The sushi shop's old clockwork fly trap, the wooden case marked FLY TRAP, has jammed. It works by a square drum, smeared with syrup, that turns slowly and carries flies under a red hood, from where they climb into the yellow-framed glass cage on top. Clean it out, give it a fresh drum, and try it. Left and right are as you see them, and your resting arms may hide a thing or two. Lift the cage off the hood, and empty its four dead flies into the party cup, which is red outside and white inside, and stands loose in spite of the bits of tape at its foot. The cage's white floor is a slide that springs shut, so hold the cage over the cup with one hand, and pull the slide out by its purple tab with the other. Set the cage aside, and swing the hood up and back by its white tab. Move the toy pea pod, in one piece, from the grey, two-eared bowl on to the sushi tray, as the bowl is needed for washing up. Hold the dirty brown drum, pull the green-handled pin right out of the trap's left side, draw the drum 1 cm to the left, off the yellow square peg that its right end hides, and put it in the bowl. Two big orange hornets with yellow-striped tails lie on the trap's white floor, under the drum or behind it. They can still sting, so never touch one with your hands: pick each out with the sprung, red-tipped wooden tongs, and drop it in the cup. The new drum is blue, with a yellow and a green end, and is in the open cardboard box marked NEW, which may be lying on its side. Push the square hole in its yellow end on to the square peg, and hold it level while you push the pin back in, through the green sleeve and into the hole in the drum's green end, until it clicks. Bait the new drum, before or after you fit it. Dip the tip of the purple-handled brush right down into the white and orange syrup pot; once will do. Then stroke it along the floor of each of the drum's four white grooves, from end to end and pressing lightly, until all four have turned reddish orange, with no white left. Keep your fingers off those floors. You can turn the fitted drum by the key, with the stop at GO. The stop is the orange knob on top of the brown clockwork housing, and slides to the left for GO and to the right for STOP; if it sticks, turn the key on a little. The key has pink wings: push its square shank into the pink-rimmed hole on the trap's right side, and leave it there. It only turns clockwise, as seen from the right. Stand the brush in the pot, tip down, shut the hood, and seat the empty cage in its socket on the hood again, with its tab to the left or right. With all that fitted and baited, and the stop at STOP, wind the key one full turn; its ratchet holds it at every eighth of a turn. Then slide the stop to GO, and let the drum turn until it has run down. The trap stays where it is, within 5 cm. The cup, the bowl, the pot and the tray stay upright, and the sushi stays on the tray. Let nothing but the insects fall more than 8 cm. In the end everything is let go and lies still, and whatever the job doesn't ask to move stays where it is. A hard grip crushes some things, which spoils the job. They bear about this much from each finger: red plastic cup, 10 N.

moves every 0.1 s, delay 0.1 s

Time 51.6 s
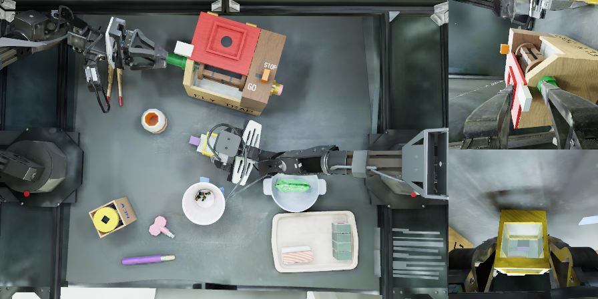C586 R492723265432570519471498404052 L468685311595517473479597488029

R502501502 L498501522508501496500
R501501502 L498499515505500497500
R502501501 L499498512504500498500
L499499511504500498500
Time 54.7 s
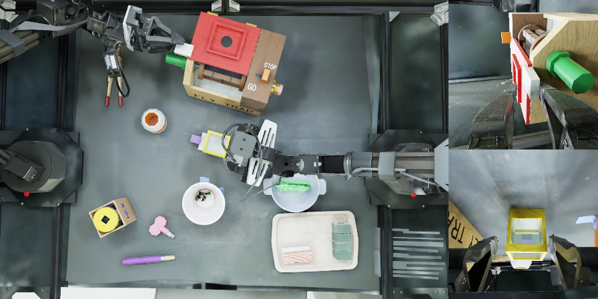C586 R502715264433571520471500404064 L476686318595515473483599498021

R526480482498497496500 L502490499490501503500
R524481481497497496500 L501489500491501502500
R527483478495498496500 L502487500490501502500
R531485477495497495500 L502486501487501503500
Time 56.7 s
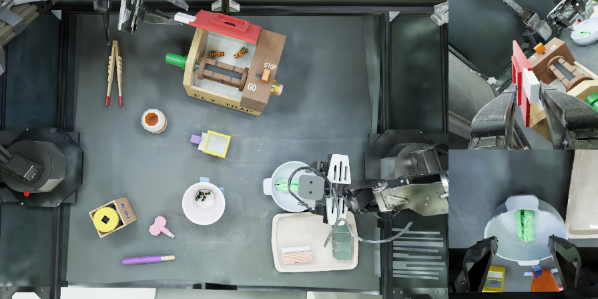C586 R548713240458591503491499400064 L479668327592509461463555425021

R498499497 L505493517480500505500
R498500497 L505494518480500505500
R499500498 L506495518480500505500
R499500498 L506495518480500504500
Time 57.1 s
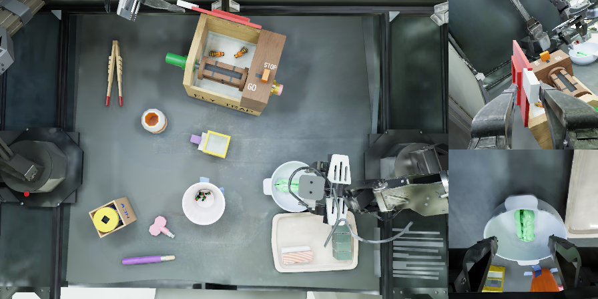C586 R548713240457590502491498400064 L481666332591506460460530414021

L506497519480500504500
L506498519481500504500
L506499519482500504500
L505500517484500504500
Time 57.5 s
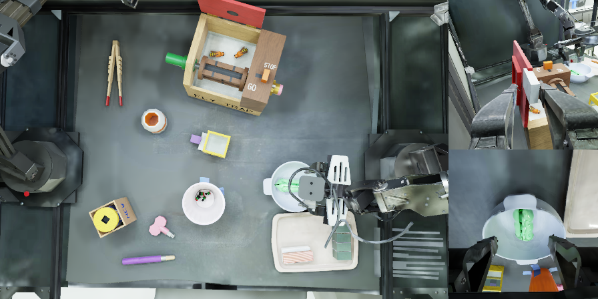C586 R548713240457590502491498400064 L483664338591501459459503409021

L504500512490500502500
L503501510492500501500
L503502509492500502500
L503502509492499502500
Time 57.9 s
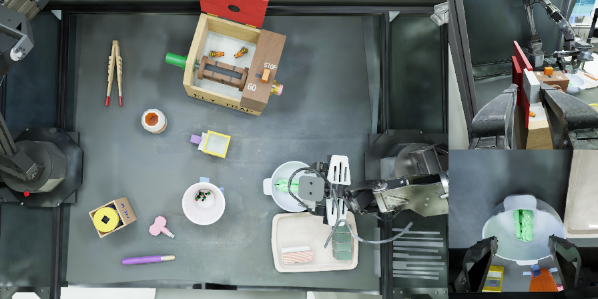C586 R548713240457590502491498400064 L484664342591498459459485410021

L503502509493500501500
L503502510492500501500
L502502508494500501500
L502502506496499501500
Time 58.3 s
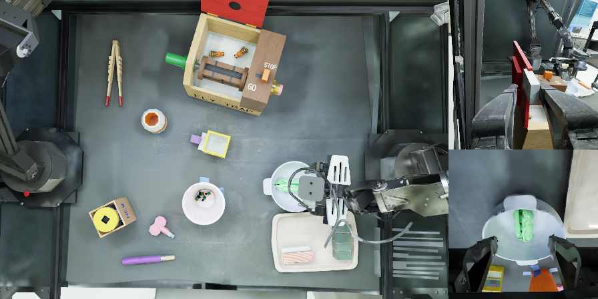C586 R548713240457590502491498400064 L484665344591497459460475412021

L501501505
L501501503
L501501502
L501501502
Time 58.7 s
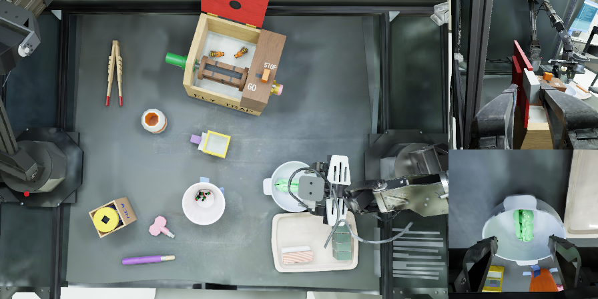C586 R548713240457590502491498400064 L485665345592497460461472413021

L501501502
hold
hold
hold
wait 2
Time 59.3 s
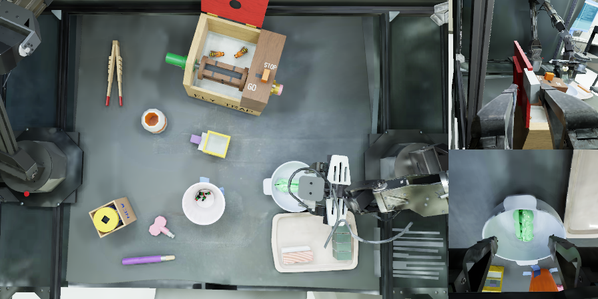C586 R548713240457590502491498400064 L485665345592496460461473412021

hold
R500500500500500500484 L488500503500500500540
R500499500500499500484 L476500507500500500540
R496508500500500500490 L471503499496495501530
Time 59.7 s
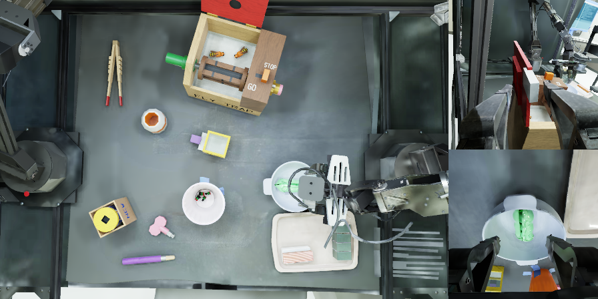C586 R548713240457590502491498400054 L483665346592496460460473412044

R493518499 L473507489492489502510
R490526500 L484506474491484503500
R491530501 L492504466491482503500
R492531502 L495508460493481504500
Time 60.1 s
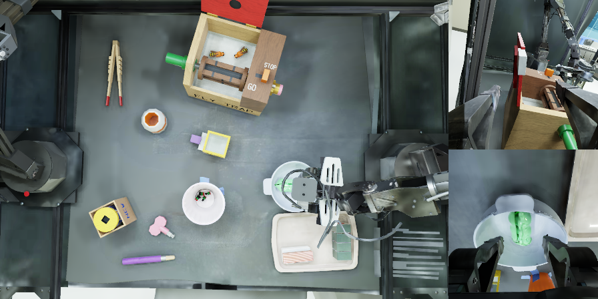C586 R545719238457590502492498400048 L475669343597496475475465410063

R493530504 L497511457495481506500
R496521504 L499508466496487505500
R500511504 L498509467499489506500
R502505504 L496513463501488507500
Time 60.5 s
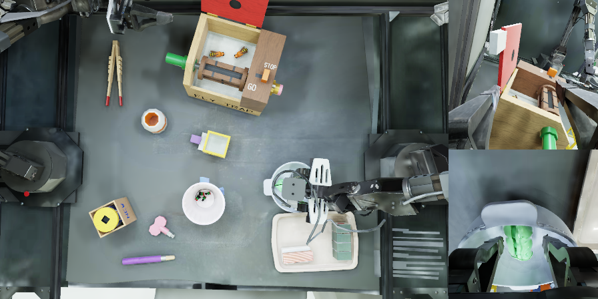C586 R541727238457590502492498400048 L473672332600501495496460409063

R503503504 L496512465501489507500
R503503504 L497514462502490508500
R503502504 L496517460503491509500
R503502504 L495518458504491510500
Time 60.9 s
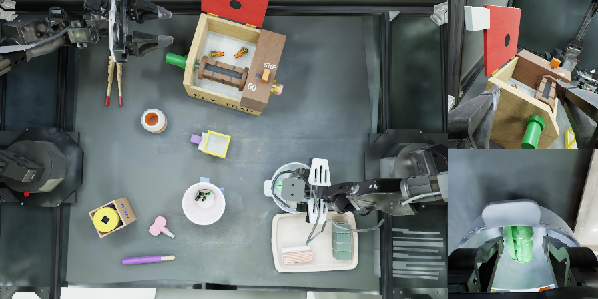C586 R541727238457590502492498400048 L471675322599510510513464408063

R504502503 L495519457505493511500
R502502502 L495520456505495511500
L494521455505496512500
R501501501 L496517467503498509500
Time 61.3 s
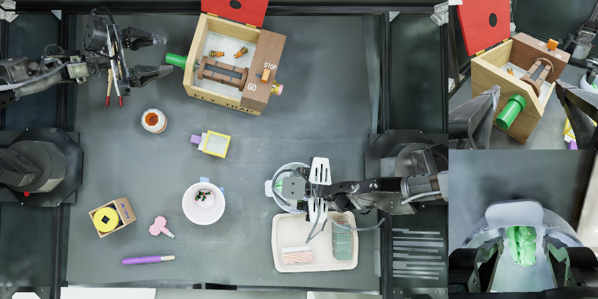C586 R542727239457590502492498400048 L470679309596520521526475407063

L496519467503500509500
L494521465504500510500
L494523456505502512500
L496519466503502510500
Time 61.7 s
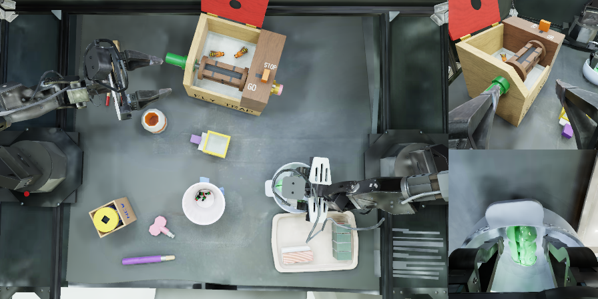C586 R542728239457590502492498400048 L468683298593528525530485406063

L494520467503503510500
L493522465504504512500
L494524456505507513500
L495520467502505510500
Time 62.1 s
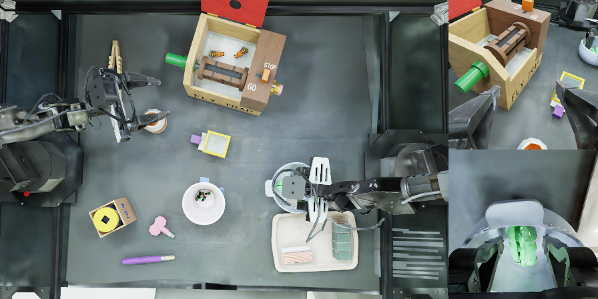C586 R542728239457590502492498400048 L466687287590536524528495404063

L494520468502506511500
L493522466503507513500
L493523460504509514500
L493525458503510515500
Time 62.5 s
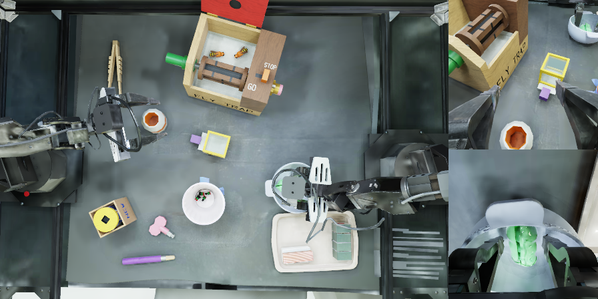C586 R542728239457590502492498400048 L464692274586547519519505402063

L492525458503511516500
L493522466503509514500
L494520465504510514500
L495518464505511515500
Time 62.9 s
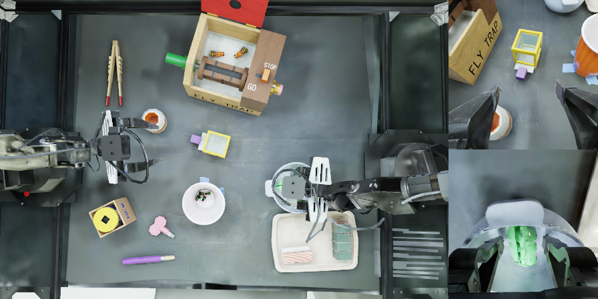C586 R542728239457590502492498400048 L461698263579560512508509401063

L497514471505510512500
L496515470504511513500
L495518469504511516500
L495519461504513519500
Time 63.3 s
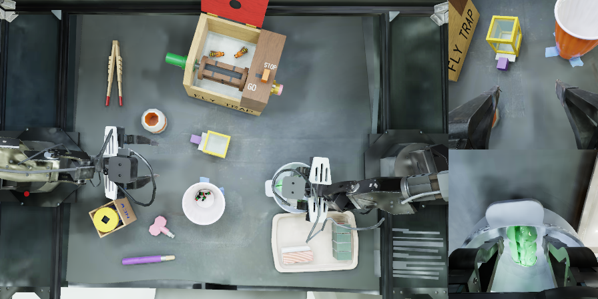C586 R542728239457590502492498400048 L460701254572569507496514401063

L494520460504514520500
L493519462505513521500
L493519464504513521500
L494518465504512521500
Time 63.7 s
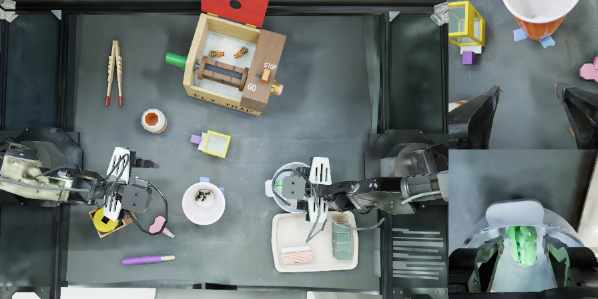C586 R542728239457590502492498400048 L458706241555584500477515404063

L493518466504512521500
L493517466504512521500
L493516467504511520500
L495512478503508514500
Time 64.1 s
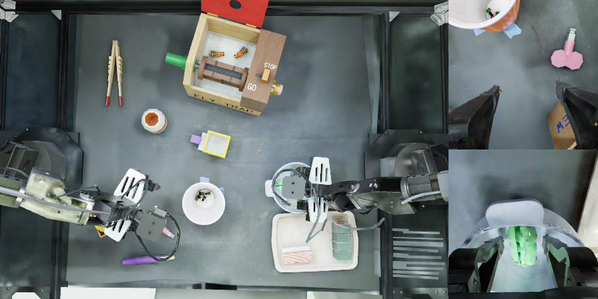C586 R542728239457590502492498400048 L455711228530595497459510410063

L496511482503507512500
L496511483503506511500
L497511483502506511500
L497510485502506510500
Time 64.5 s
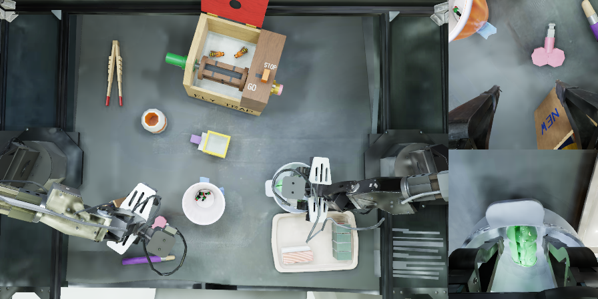C586 R542728239457590502492498400048 L454713223519598497452506413063

L498507492502504506500
L498506493502503505500
L497507493502503505500
L497507492502504506500
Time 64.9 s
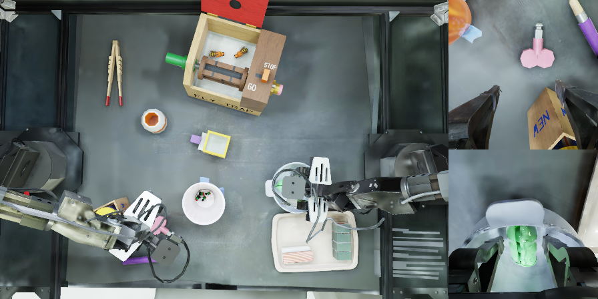C586 R542728239457590502492498400048 L453714219511599497448503414063

L497508492502504506500
L498507492502504506500
L498506494502503504500
L498505497502502502500
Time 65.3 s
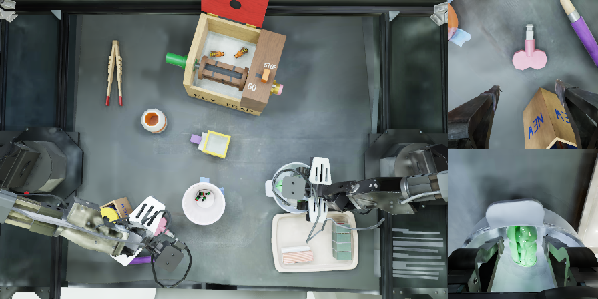C586 R542728239457590502492498400048 L453715217504600497445500416063

L499504498
L499504499
L499504500
L499504500
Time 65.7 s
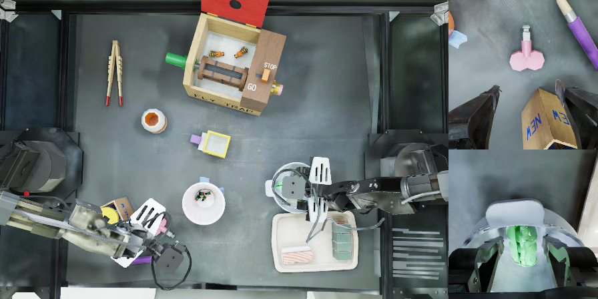C586 R542728239457590502492498400048 L453715216504600497445500417063

L499504500
L500503500
L500502501
hold
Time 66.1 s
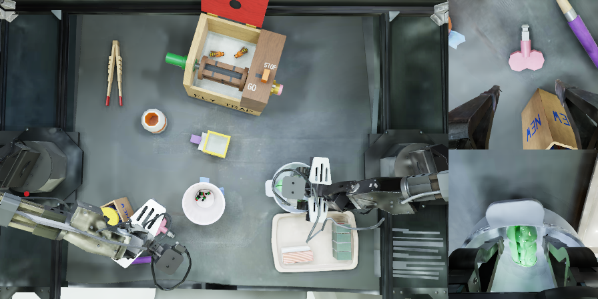C586 R542728239457590502492498400048 L452716216504600498444500417063

hold
hold
hold
R501500500500500500477 L502508498
R501500500500500500477 L504516497
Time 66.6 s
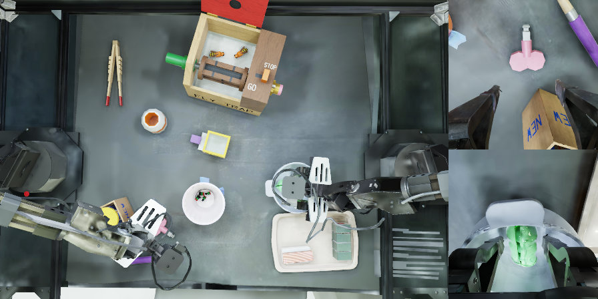C586 R542728239458591502492499400039 L453717216504600498444501417063

R499499500500500500487 L505522495
R498498499500500501492 L504523495
R498499499500500500492 L504524495500501501500
R498499499500499500492 L504524495
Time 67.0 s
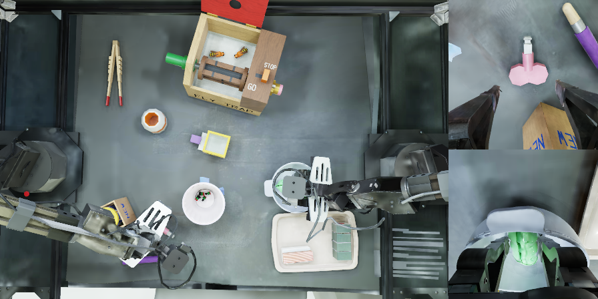C586 R543728239458591503491499400034 L455724214504600498444501417063

R498485499 L502516497
R498472499 L500507498
R496458498
R496453497498501502490
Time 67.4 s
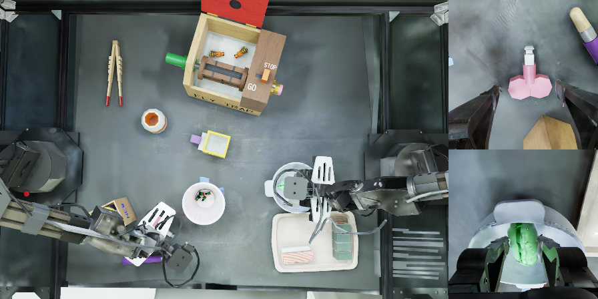C586 R544724240460591503493500400034 L456728214503600498444501417063

R496465497
R500472485499495502490
R505474474499489502490
R507474469499486502490
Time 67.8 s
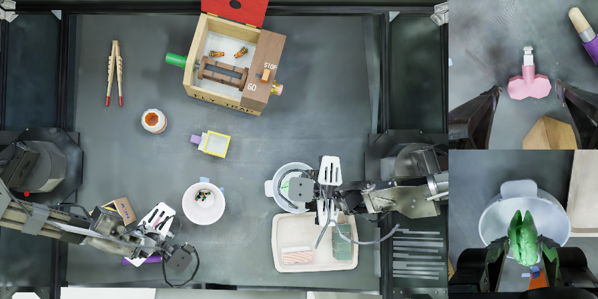C586 R545713238460591502494500400034 L456728213503600498444500417063

R509479465499484502490
R510485461499483502490
R509488465499484502490
R510495463499484502490
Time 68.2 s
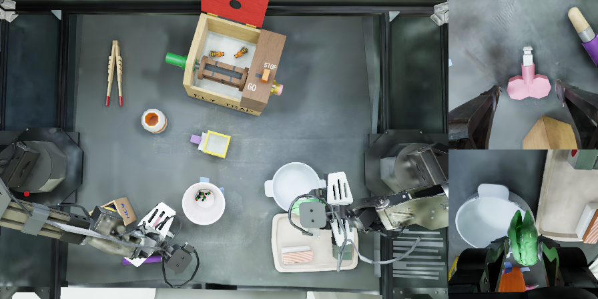C586 R550709225460592493515499401034 L456728213503600498444500417063

R510502463498483502490
R510505464498484502490
R511514467499485501490
R512521470500486501490
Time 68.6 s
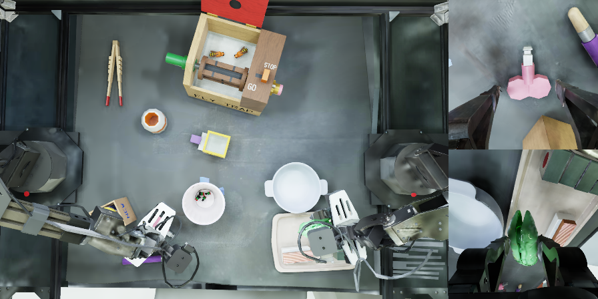C586 R553710215461591486531498405034 L456728213503600498443500417063

R510520475500488501490
R506521484500492501490
R502522493500497500490
R500521497
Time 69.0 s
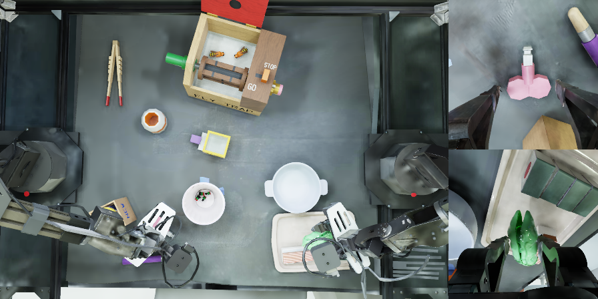C586 R555717208462591482542499409034 L456728213503600498443500418063

R501513498
R501511498
R501511498
R500510498
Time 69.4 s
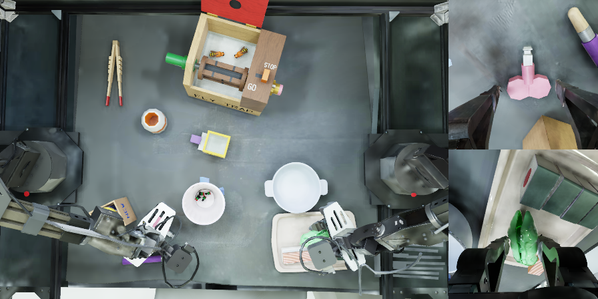C586 R555723208462591482541499409034 L456728213503600498443500418063

R501509498
R501509498
R501509499
R501509498
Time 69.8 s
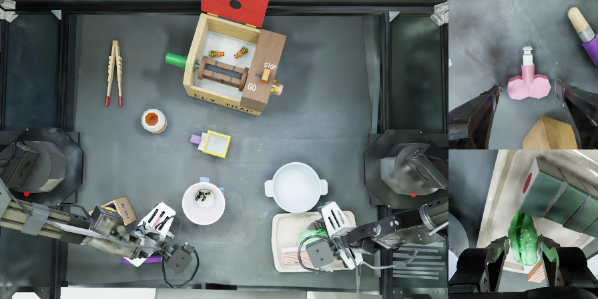C586 R555726208462591482542499409034 L456728213503600498443500418063

R501506498
R501503499
hold
R502501499
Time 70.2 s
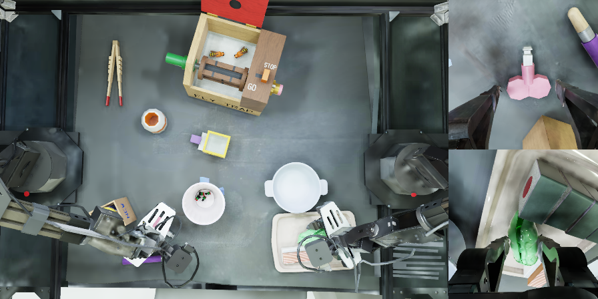C586 R555727208462591482542499409034 L456728213503600498443500418063

hold
hold
hold
hold
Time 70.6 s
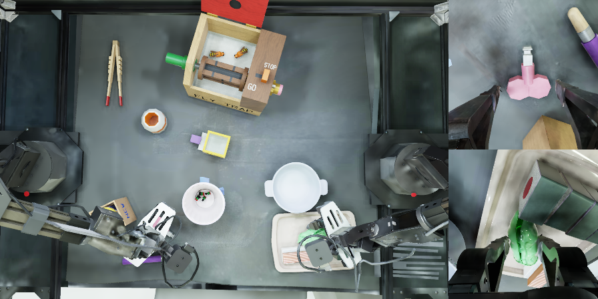C586 R555727208462591481542499409034 L456728213503600498443500418063

hold
hold
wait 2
R500499500500500500514 L500500500500501500476
R500499500500500500514 L500500500500500500476
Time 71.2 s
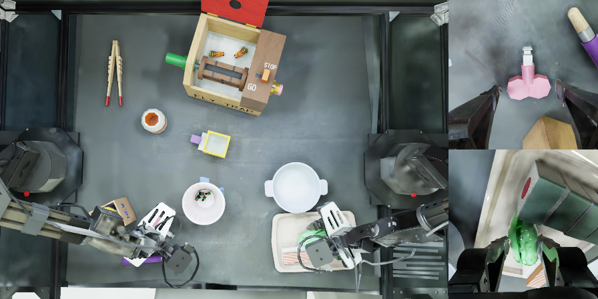C586 R555727208462591481542499409035 L456728213503600498443500418059

R500500500500500500510 L500500500500500500486
L500501500500500500494
hold
L500501502
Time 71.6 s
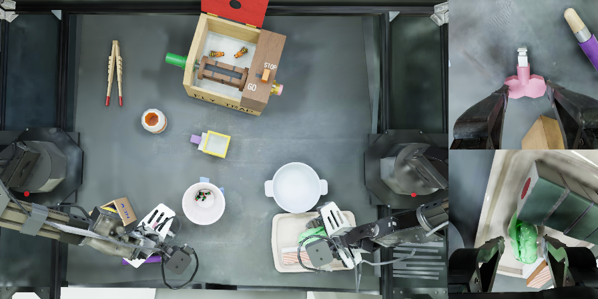C586 R555727208462591481542499409046 L456728213503600498443500418041

hold
L500501502
hold
R500487500 L500501502
R500476500 L500501502
R495462501 L500488501
R489454501498503501500 L499475501
R474453511498507501500 L500464501500497500500
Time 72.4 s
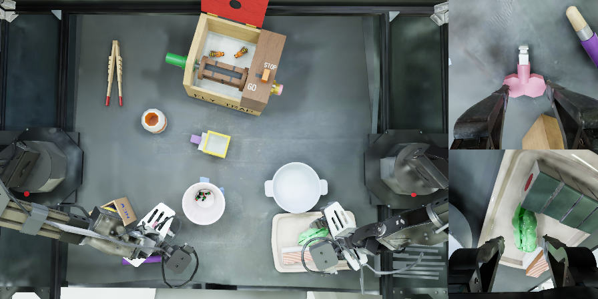C586 R556718208463591482544500410046 L454726214501600499443500418040

R461456521498510501500 L503458500499494498500
R458464527498511500500 L503471502499490499500
R462469527498510501500 L503482503498487499500
R467473525498509501500 L503490504498485499500
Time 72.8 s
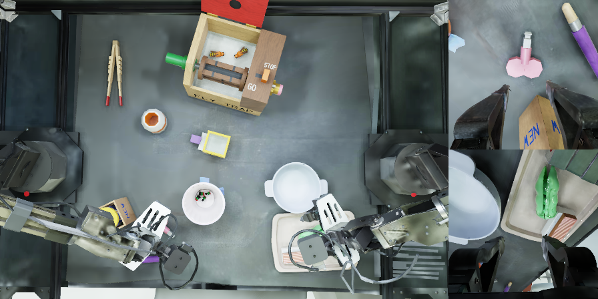C586 R545707217462591485536500407046 L454718215501600500452500412040

R468474526498508501500 L502491503498485499500
R468475528498508501500 L501493503499485499500
R468477529498509501500 L500494503499485499500
R469479530499509501500 L499495505499485500500
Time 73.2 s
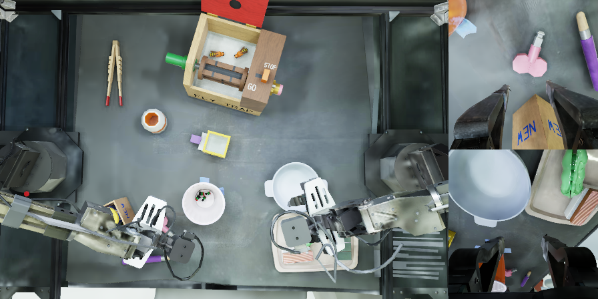C586 R537700225461591487530499405046 L455717217501600499467500405040

R470479532499508501500 L498496506499485500500
R471479532499508501500 L498496506500485500500
R472480534499508501500 L498496506500485500500
R473481535499508501500 L499495506499485500500
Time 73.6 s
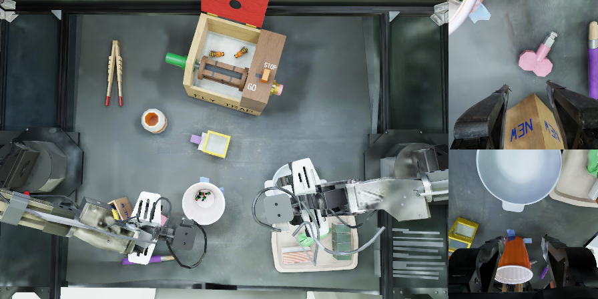C586 R528695235460591490522499403046 L454717219501600500486500401040

R473481536499508501500 L499495506499485500500
R474482538499509501500 L499496506499485500500
R475482539499509502500 L498495505499486500500
R476483539499509502500 L498496505500485500500
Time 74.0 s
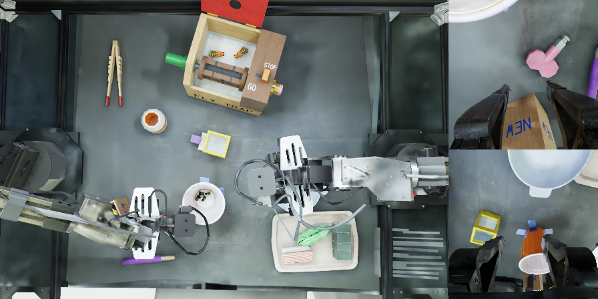C586 R520690249459591494513499401046 L454717221500600500506500400040

R477484540499509502500 L498496505500485500500
R478484541499508501500 L498496505500485500500
R479484542499509501500 L498496506500485499500
R481486543500509502500 L498496506500485500500
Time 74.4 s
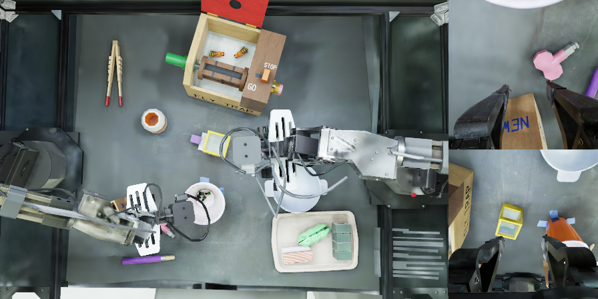C586 R514687260459591497505499400046 L453717223499600500523501403040

R482487544500509502500 L499496506499486500500
R482488544500509502500 L499496506499486500500
R484490545499510502500 L498496506500485500500
R486491546500510502500 L498497506500484500500
